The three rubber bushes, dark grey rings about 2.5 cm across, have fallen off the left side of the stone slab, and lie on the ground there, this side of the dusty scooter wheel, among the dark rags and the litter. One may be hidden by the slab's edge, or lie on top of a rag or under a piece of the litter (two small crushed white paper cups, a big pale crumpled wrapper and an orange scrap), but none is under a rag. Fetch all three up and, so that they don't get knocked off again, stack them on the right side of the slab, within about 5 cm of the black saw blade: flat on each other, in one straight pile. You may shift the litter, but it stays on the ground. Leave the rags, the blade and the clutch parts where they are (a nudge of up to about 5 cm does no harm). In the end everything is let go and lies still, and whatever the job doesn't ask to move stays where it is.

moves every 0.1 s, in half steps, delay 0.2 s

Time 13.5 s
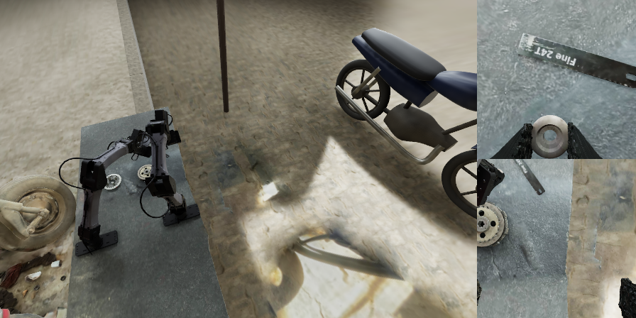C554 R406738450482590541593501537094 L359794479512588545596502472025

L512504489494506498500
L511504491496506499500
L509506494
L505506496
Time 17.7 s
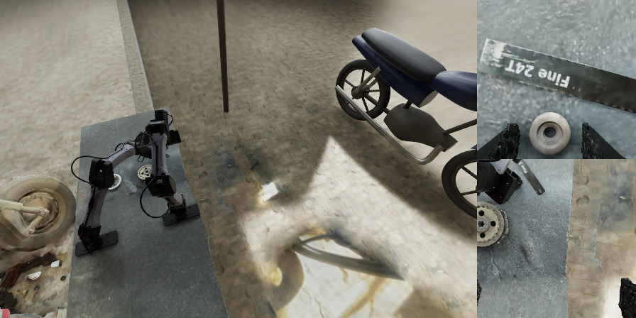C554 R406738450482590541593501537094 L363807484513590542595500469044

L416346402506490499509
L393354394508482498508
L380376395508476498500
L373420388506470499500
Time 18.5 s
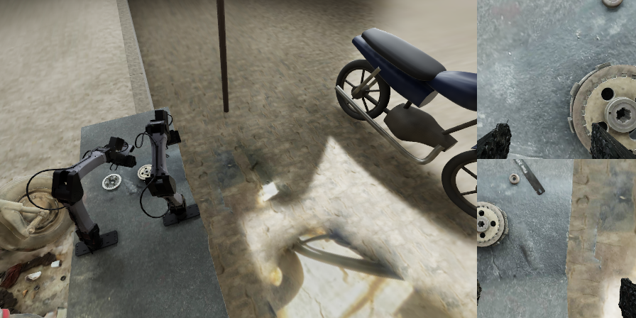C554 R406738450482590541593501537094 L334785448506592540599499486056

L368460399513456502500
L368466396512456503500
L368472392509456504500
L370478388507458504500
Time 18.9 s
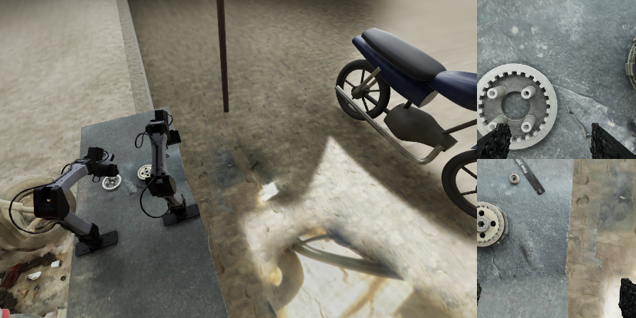C554 R406738450482590541593501537094 L313782430498591542600499508056

L375482382505460503500
L383492373501462503500
L392498367497464501500
L399502367497466498500
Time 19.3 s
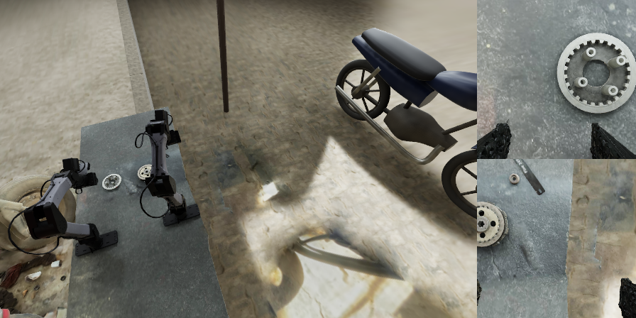C554 R406738450482590541593501537094 L290780413483588544594500535056

L405506366498468496500
L414514367498468496500
L423522368498470496500
L436536370499472497500
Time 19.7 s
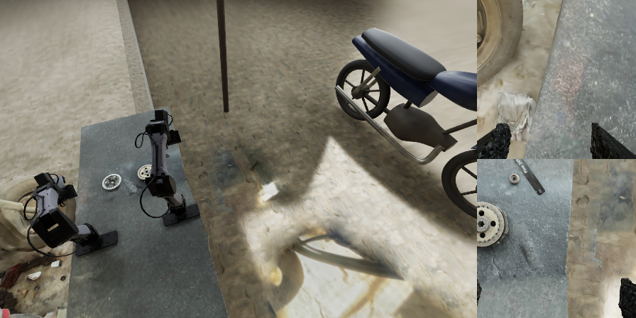C554 R406738450482590541593501537094 L268782390472589537580501559056

L444546373501472498500
L450560377504474501500
L450568384505476503500
L456578386506478506500
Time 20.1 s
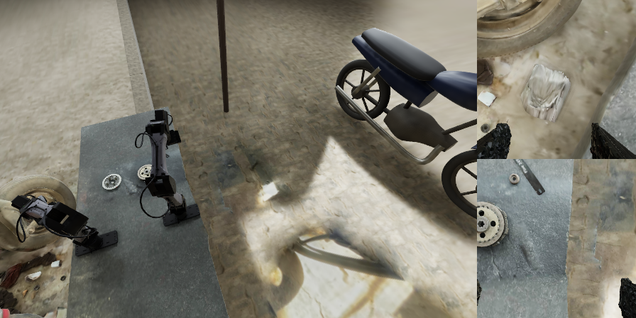C554 R406738450482590541593501537094 L258791366468591527563500577056

L459582390505480511500
L463584390504482515500
L461586389503484517500
L461586389502484518500
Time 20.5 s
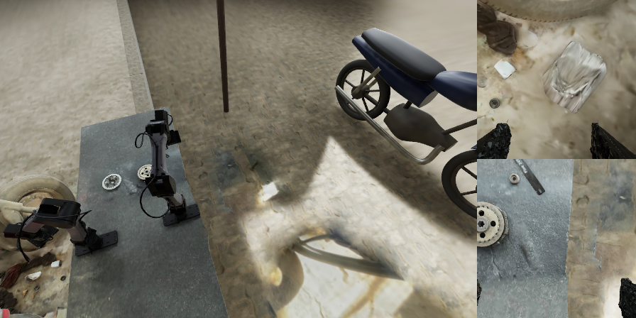C554 R406738450482590541593501537094 L255808345468592521547496588056

L457588389501484520500
L457598396498488521500
L457606403495488521500
L456616419494492523500
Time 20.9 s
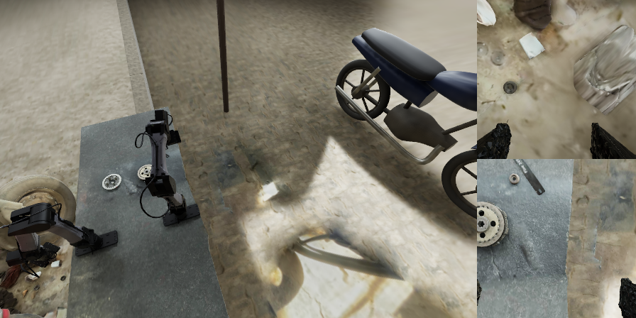C554 R406738450482590541593501537094 L254828326466592518533494594056

L446618423493494524500
L440608438492498526500
L444596450490500525500
L454564469492502523500
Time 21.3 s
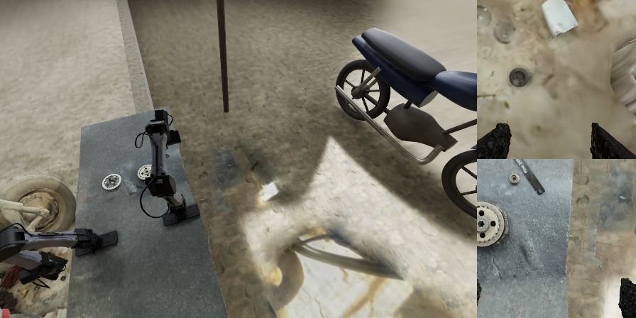C554 R406738450482590541593501537094 L254852317466593516526493596056

L461544479495502518500
L470516484497502515500
L475502488498500513500
L483494493500500510500
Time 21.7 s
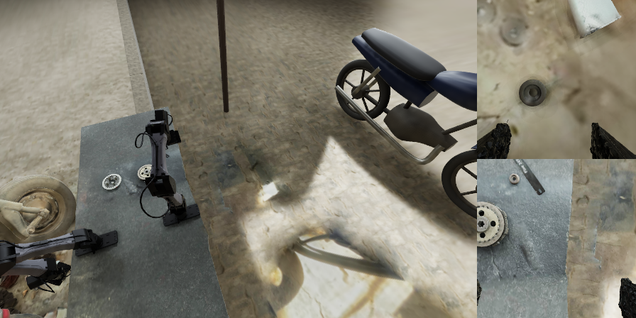C554 R406738450482590541593501537094 L251863314461591513527498596056

L491496499504500505500
L496498502505500503500
L498500503506500502500
L499500502506500502500
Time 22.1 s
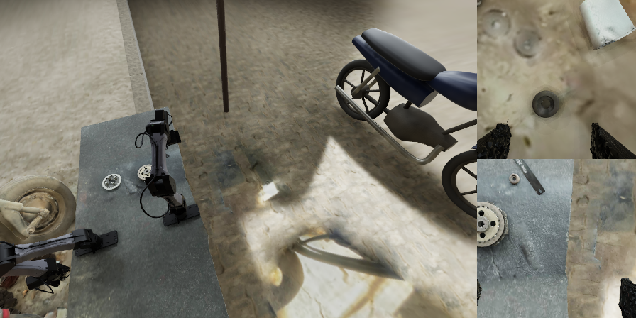C554 R406738450482590541593501537094 L249862313458590511527501596056

hold
hold
L504502505
L506502506
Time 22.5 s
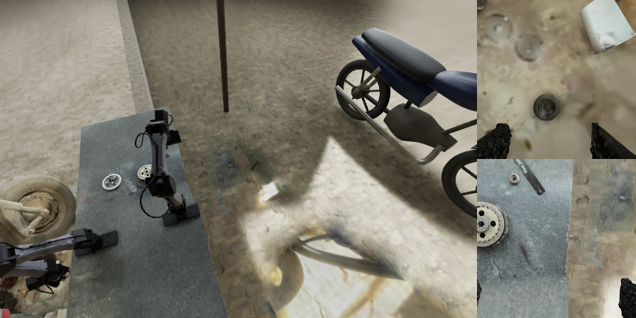C554 R406738450482590541593501537094 L248862313456589512527500596056

L505502503
L505502503
L483510496499502502500
L461518486496502507500
L460538488497502505500
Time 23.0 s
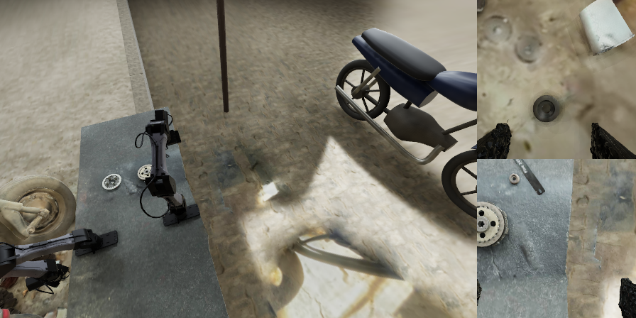C554 R406738450482590541593501537094 L248862313456589513527500596056

L471550497
L484546506
L488536507
L493524500499498502500
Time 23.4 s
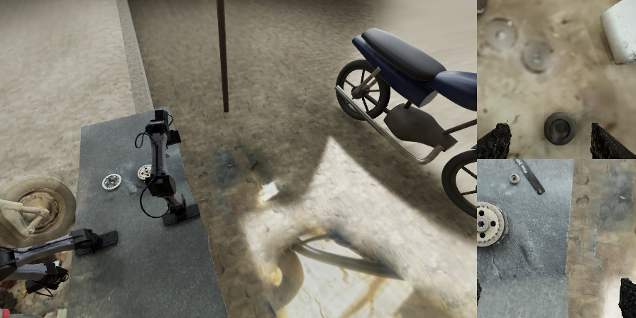C554 R406738450482590541593501537094 L244871312457589514529499596056

L496520495499496502500
L496510495
L496504495
L492498494
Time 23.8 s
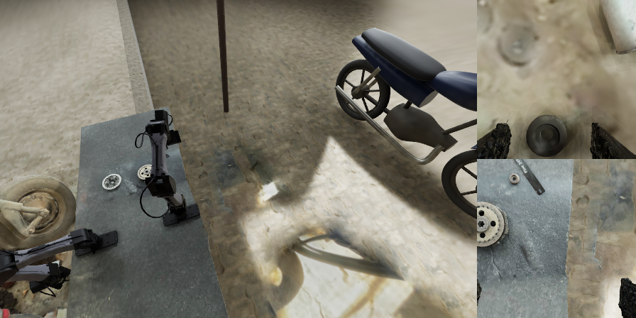C554 R406738450482590541593501537094 L246875313458590515529497596056

L491498496
L491498496
L491498496
L493498496
L494498494
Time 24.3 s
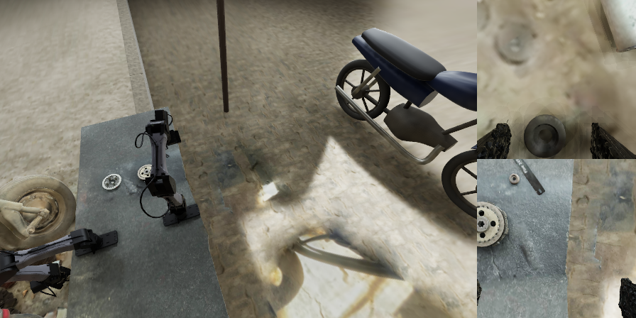C554 R406738450482590541593501537094 L245875313458589515529498596056

L496498495
hold
hold
hold
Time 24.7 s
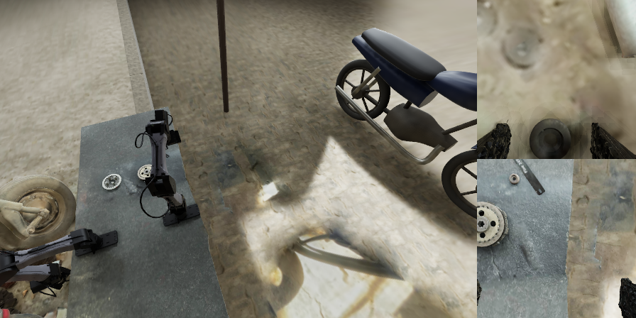C554 R406738450482590541593501537094 L244875312456589514527498596056

hold
L503500499498500499464
L503500499498500499464
L503500499498500499482
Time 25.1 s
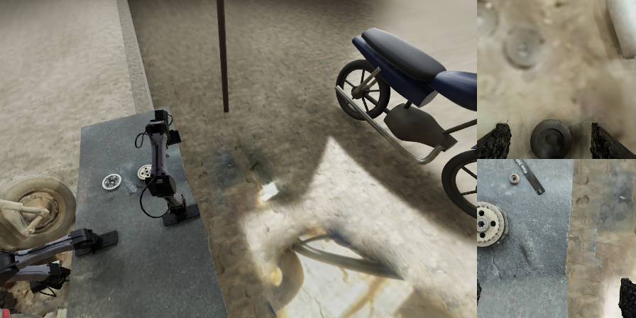C554 R406738450482590541593501537094 L244875312456589514527498596038

L503500499498500499495
L503500499498500499495
L501500498498500499495
L501480498498500499505
L499462497
L502420497
L497382491
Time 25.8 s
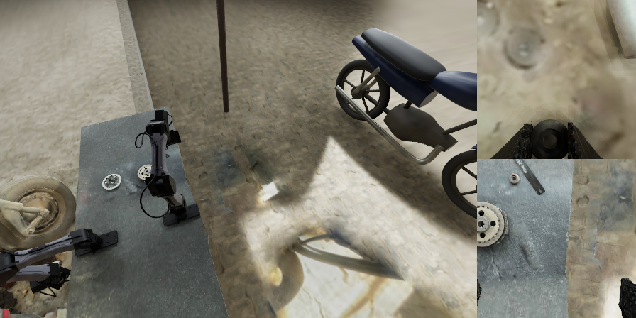C554 R406738450482590541593501537094 L246875313457589514527498596025

L496346488
L504334493
L519336525502508497500
L532346553506512492500
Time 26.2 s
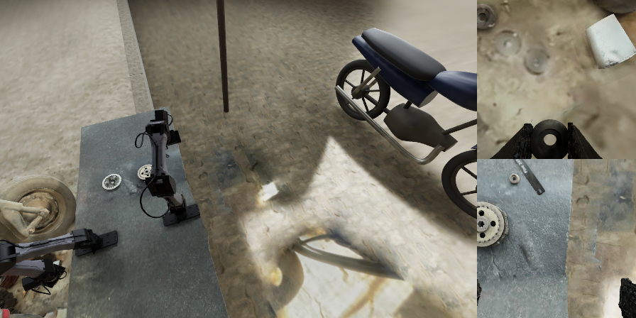C554 R406738450482590541593501537094 L244849311452587511527503596025

L540364590509520487500
L544376617510526485500
L549390635510528482500
L554398638509526480500
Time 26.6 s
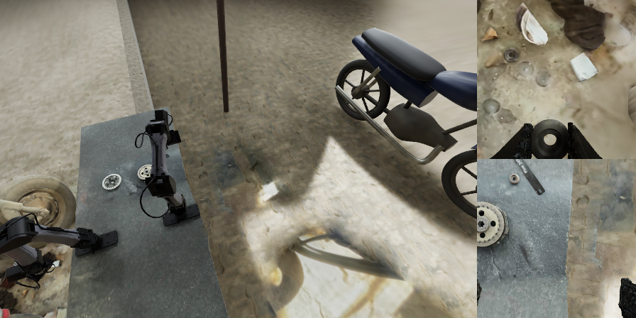C554 R406738450482590541593501537094 L244826320451586513536506593025

L557404637509524480500
L560406632507522478500
L559406627503520481500
L552398622501520484500
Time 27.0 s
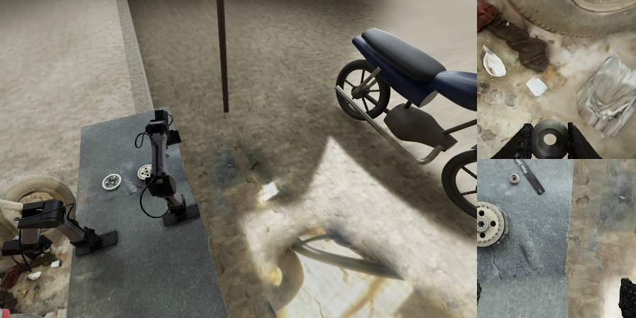C554 R406738450482590541593501537094 L248808343456586524554504584025

L556400620499522487500
L564404616499524487500
L580418614496526488500
L585424613497526491500
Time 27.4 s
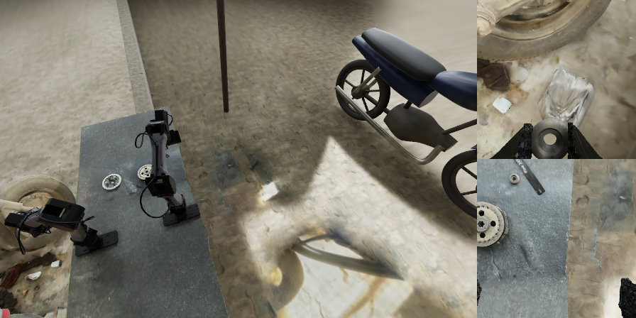C554 R406738450482590541593501537094 L254793367464587533570501572025

L599440610496528492500
L604450604496530495500
L607460599497528498500
L604462599499528502500
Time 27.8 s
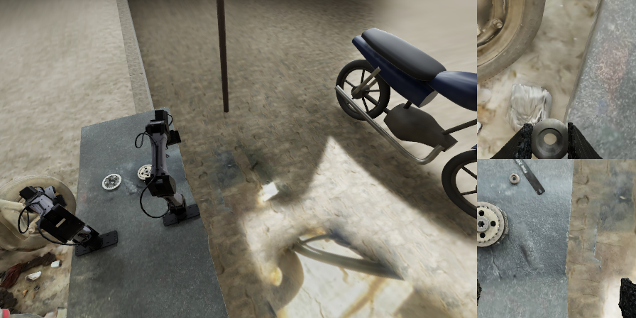C554 R406738450482590541593501537094 L270785390478589540586498552025

L602466603501526503500
L598470605501524503500
L596476608501522503500
L594474614504522505500
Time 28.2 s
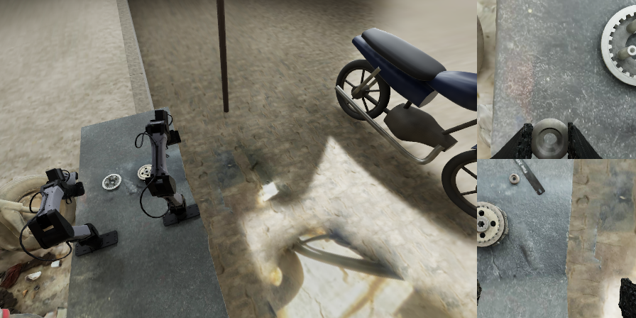C554 R406738450482590541593501537094 L291783408489590542596498529025

L594470622508522506500
L596468630512524508500
L599468632513524506500
L601470633514526505500
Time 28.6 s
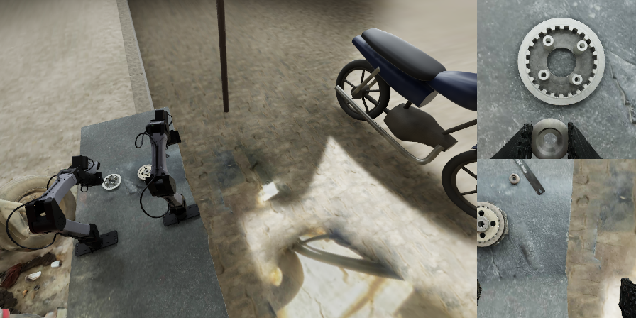C554 R406738450482590541593501537094 L310783425498592540599498510025

L603472633514526505500
L605474634512528503500
L608480633512528503500
L608486629511528502500
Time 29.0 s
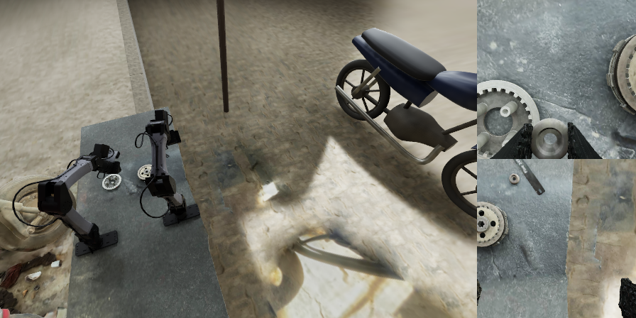C554 R406738450482590541593501537094 L329783445505591541600498492025

L609506617508526503500
L609520610505526503500
L595534588501522503500
L581540574501520503500
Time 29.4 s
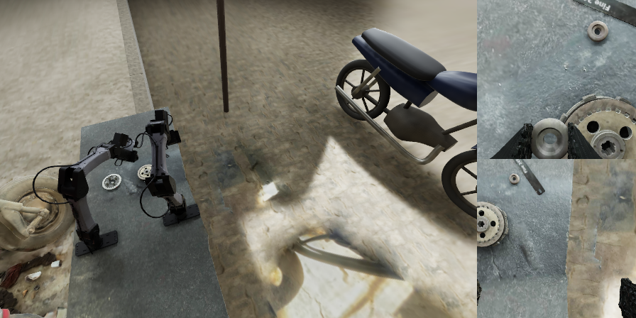C554 R406738450482590541593501537094 L351787469512589544597499477025

L554530549498514503500
L539520536498510503500
L522504517499508502500
L511494505499506502500
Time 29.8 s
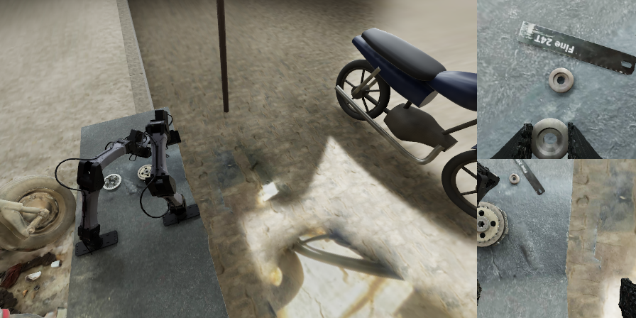C554 R406738450482590541593501537094 L359794478513589543596499472025

L505492496
L504490498
L506490499
L506490499
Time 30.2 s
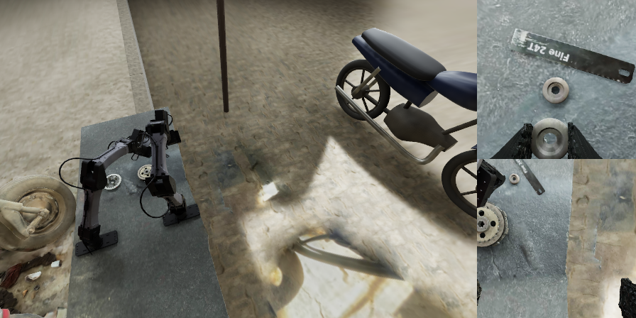C554 R406738450482590541593501537094 L360794478514589543596499472025

L504492501
L504498498
L501504498
L501504498
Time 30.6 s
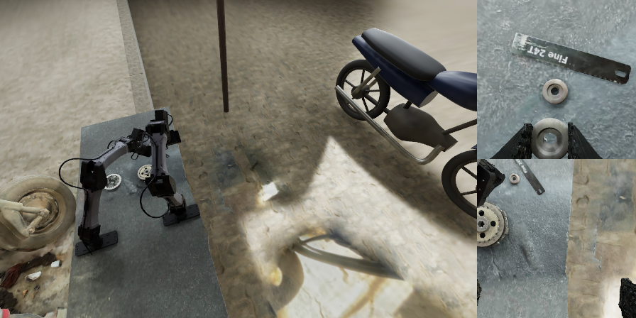C554 R406738450482590541593501537094 L361792479514589543595500470025

hold
hold
hold
hold
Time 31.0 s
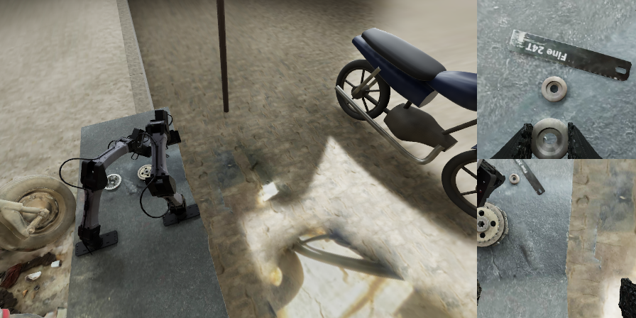C554 R406738450482590541593501537094 L361793478513590542595500470025

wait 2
L503506509
L507512519
L511526529
L515540534498500499500
L511544527
